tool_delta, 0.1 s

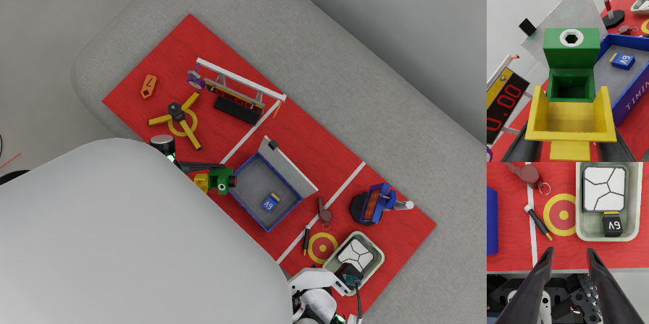R 142 700 -99, 33 87 37, 71 3 -71, 32. L -46 656 77, 95 26 18, 2 51 -86, 28. Camera 795, 0 99 15, 100 0 0

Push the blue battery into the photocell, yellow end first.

R521463483511495489501 L503492481478502484472
